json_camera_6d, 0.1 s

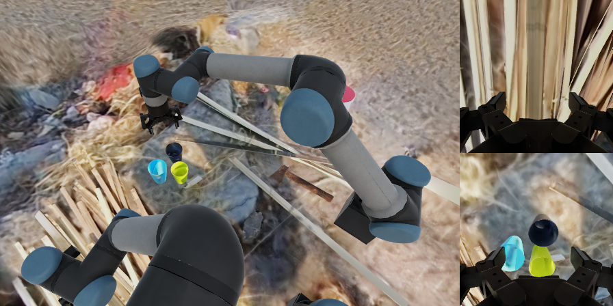R -251 -91 970, -2 58 82, 93 -28 22, 85. L -408 420 779, 2 62 79, 62 -63 47, 85. Camera 1042, 0 -60 -80
{"right": {"position": [-0.251, -0.091, 0.970], "rotation": [-0.356, -0.768, 0.532, 0.934, -0.278, 0.223], "gripper": 0.085}, "left": {"position": [-0.408, 0.420, 0.779], "rotation": [-0.785, -0.479, 0.394, 0.620, -0.626, 0.474], "gripper": 0.085}}

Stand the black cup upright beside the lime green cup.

{"right": {"position": [-0.251, -0.105, 0.952], "rotation": [-0.357, -0.747, 0.561, 0.934, -0.286, 0.213], "gripper": 0.085}, "left": {"position": [-0.408, 0.420, 0.779], "rotation": [-0.785, -0.478, 0.394, 0.620, -0.626, 0.474], "gripper": 0.085}}
